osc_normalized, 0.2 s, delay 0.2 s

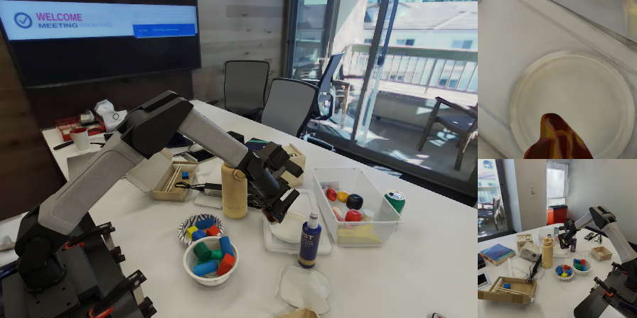R 552 -96 107, 59 -4 -81, -15 -99 -6, 66. Camera 55 -509 633, 58 67 -46, 75 -66 -1

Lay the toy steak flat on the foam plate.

[0.139, -0.012, -0.082, 0.008, -0.007, -0.043, -0.64]
